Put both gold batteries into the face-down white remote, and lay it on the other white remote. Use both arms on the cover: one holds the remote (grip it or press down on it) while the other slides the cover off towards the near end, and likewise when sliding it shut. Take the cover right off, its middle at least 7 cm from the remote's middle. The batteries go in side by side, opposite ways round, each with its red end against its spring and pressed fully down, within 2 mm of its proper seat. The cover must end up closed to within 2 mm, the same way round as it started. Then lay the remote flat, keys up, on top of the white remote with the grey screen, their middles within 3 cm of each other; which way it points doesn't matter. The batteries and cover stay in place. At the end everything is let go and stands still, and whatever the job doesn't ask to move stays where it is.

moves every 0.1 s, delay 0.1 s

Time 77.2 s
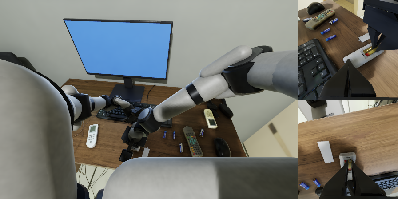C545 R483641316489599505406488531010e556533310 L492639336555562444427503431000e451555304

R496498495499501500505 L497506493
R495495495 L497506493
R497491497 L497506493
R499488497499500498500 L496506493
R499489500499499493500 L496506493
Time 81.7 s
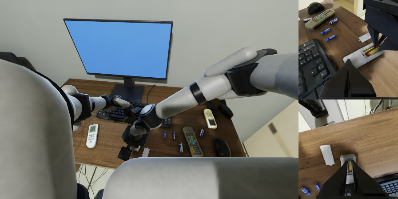C545 R483640315485599495408488537010e559534310 L492639336555562444427503432000e451555304

R499498504 L497505494
R500498503 L497506493
R501499503 L497505493
R501498503 L496505494
R502498506 L497505494
R503498508 L497505493
R502498509 L496506493
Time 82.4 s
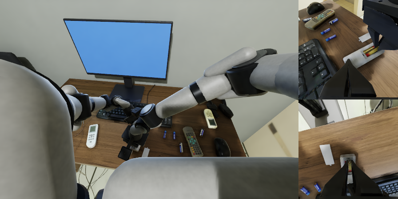C545 R482640315485599494407488536010e559534310 L492639336555562444427503432000e451555304

R503497511499500500500 L497506493
R503497509 L497505494
R503498508 L496505493
R502498507 L496506493
R502498507 L497505494
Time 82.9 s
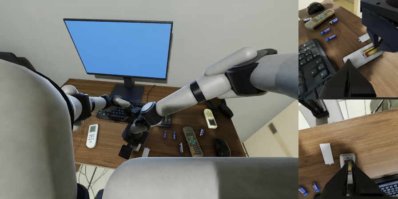C545 R482640315485598492407489535009e559534310 L492639336555562444427503432000e451555304

R503498507 L497505493
R502498507 L496506493
R503499506 L497506493
R503499506 L497505494
R503500505 L496506493
R502500504 L496506493
